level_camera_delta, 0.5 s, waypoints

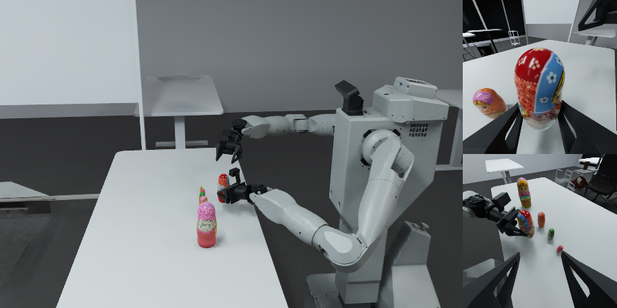R -30 736 1937, -32 48 -82, -93 1 37, 73. L -34 828 1793, -71 26 65, 68 1 73, 51. Base. Camera 911, 0 34 94, 100 0 0

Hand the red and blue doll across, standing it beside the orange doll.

R508487520500500500501 L485512429500471500459 B500500500
